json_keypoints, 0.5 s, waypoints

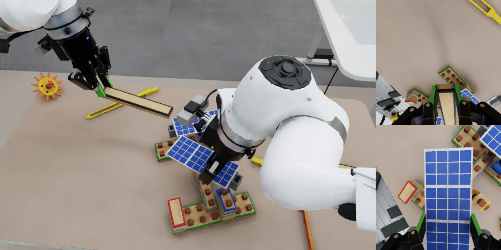R 359 -58 159, 12 24 -96, 88 -48 -1, 72. L 528 235 230, -7 -25 -96, 96 -26 0, 31. Camera 7 -29 738, 63 5 -77, 8 -100 0
{"right": {"points": [344.1, -86.3, 274.8, 318.3, -36.0, 159.4, 399.0, -80.0, 158.7]}, "left": {"points": [537.1, 264.9, 345.8, 553.0, 227.9, 229.9, 503.7, 241.4, 230.1]}}

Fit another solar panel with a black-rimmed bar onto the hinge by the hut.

{"right": {"points": [342.6, -149.4, 289.9, 334.3, -108.6, 174.4, 380.6, -132.2, 174.5]}, "left": {"points": [526.4, 220.1, 303.1, 522.2, 187.0, 187.4, 503.9, 195.8, 187.4]}}
